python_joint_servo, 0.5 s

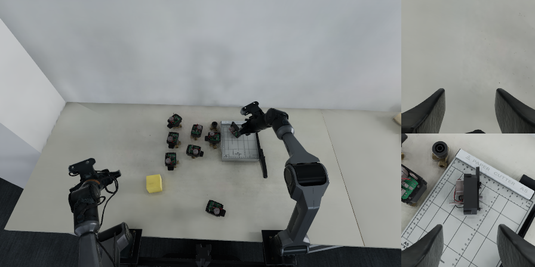R joints 6 112 -88 23 46 -39, 471 -187 123, 39 30 -87, 55 -84 -4, 49. L joints 25 44 -29 -2 40 1, 197 386 171, 58 28 -77, 44 -90 -1, 45. Camera -94 -2 937, 54 2 -84, 4 -100 0
right.servo_j([0.107, 1.959, -1.531, 0.396, 0.809, -0.682])
right.gripper.move(0.049)
left.servo_j([0.439, 0.767, -0.510, -0.027, 0.691, 0.019])
left.gripper.move(0.045)

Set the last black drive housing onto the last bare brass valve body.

right.servo_j([0.130, 2.075, -1.505, 0.449, 0.670, -0.741])
right.gripper.move(0.048)
